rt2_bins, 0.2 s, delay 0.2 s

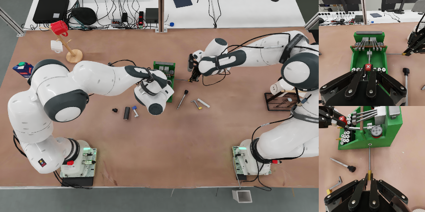R 485 -199 44, -8 28 -96, 99 -11 -12, 13. L 414 9 79, 71 -10 -70, -12 -99 2, 20. Camera -88 20 1054, 35 1 -94, 0 -100 -1

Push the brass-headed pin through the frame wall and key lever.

0 129 129 128 128 128 128 255 128 128 128 128 128 128 254
